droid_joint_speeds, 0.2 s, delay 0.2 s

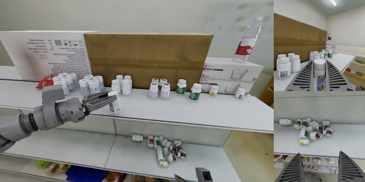R joints -100 0 6 -135 2 -44 5, 352 -258 130, 67 1 -74, -1 -100 -2, 119. L joints 80 35 -38 -140 -57 31 -46, 442 130 611, 56 -83 2, -82 -56 7, 37. Base. Camera 59 24 855, 87 0 -50, 0 -100 0

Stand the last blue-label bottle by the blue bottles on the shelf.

[0.00, 0.00, 0.00, 0.00, 0.00, 0.00, 0.00, 0.01, -0.57, 0.12, 0.58, 0.22, 0.26, 0.06, 0.47, 1.00, 0.000, 0.000, 0.00]
